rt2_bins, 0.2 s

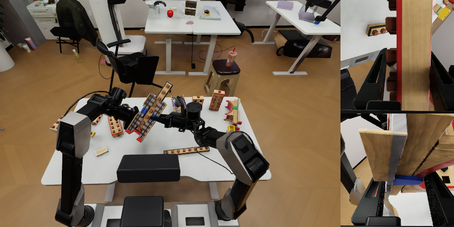R 326 -8 270, 31 95 -5, 74 -27 -62, 42. L 363 55 169, 1 -75 -66, 45 -58 67, 43. Camera -86 -54 804, 62 -4 -78, -4 -100 1

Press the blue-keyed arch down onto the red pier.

0 125 130 130 130 128 132 255 130 129 126 128 127 128 255
